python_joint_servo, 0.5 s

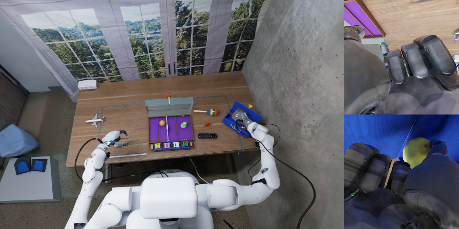R joints -49 -61 -8 -74 -95 28 -21, 622 -505 81, 56 -41 -72, -76 -60 -25, 54, tips -50 -137 243, -48 -202 243, -15 -141 140, 8 -146 132, 23 -149 128. L joints 101 37 -31 -142 17 14 -28, 384 281 190, 15 -40 -90, 94 35 0, 40, tips -65 136 233, -64 183 232, -27 144 136, -6 144 133, 13 147 129. Camera -112 -8 1353, 51 0 -86, 0 -100 0
right.servo_j([-0.862, -1.070, -0.139, -1.288, -1.666, 0.489, -0.359])
right.gripper.move(0.054)
right.move_thumb(-0.050, -0.137, 0.243)
right.move_index(-0.048, -0.202, 0.243)
right.move_middle(-0.015, -0.141, 0.140)
right.move_ring(0.008, -0.146, 0.132)
right.move_little(0.023, -0.149, 0.128)
left.servo_j([1.771, 0.653, -0.542, -2.486, 0.289, 0.244, -0.497])
left.gripper.move(0.040)
left.move_thumb(-0.065, 0.136, 0.233)
left.move_index(-0.064, 0.183, 0.232)
left.move_middle(-0.027, 0.144, 0.136)
left.move_ring(-0.006, 0.144, 0.133)
left.move_little(0.013, 0.147, 0.129)

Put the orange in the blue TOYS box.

right.servo_j([-0.791, -1.003, -0.220, -1.173, -1.738, 0.446, -0.414])
right.gripper.move(0.061)
right.move_thumb(-0.051, -0.135, 0.243)
left.gripper.move(0.042)
left.move_thumb(-0.064, 0.137, 0.233)
